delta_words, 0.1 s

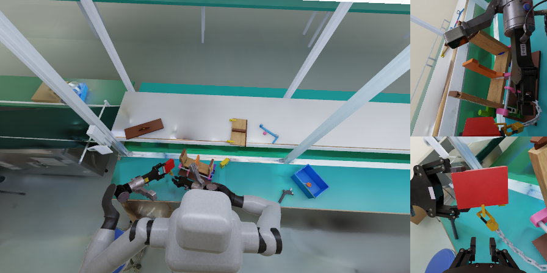R -166 1051 286, -85 35 39, 52 56 64, 21. L -227 988 327, 72 35 60, 7 82 -57, 56. Camera 1196, 1 87 49, 100 -2 0

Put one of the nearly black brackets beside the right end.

R right 9 up 9 away 2 tipnear 2 tipleft 3 close 1 L right 0 tipaway 0 close 41
